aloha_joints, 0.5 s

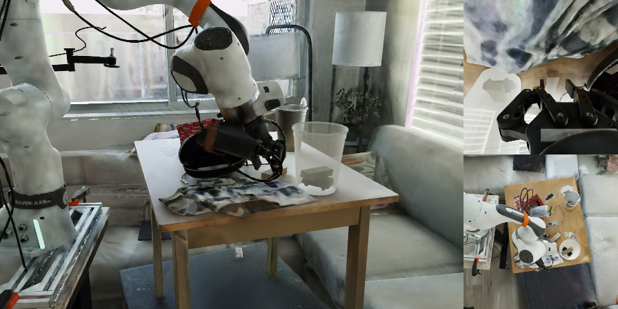R joints -10 -2 -7 -136 47 140 -98, 544 -84 29, 37 39 -84, -71 70 1, 48. Camera 389 -972 327, 8 95 -29, 100 -8 0
[-0.178, -0.030, -0.122, -2.367, 0.826, 2.439, -1.706, 0.55]

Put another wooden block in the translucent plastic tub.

[-0.178, -0.002, -0.124, -2.362, 0.883, 2.452, -1.774, 0.54]
